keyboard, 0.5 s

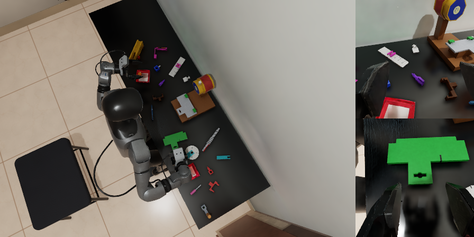R -6 1211 166, -22 65 73, 96 1 28, 50. L -198 1081 580, 97 23 9, 11 -8 -99, 80. Camera 1257, 0 96 28, 100 0 0

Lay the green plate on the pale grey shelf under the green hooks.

R> f2 w1
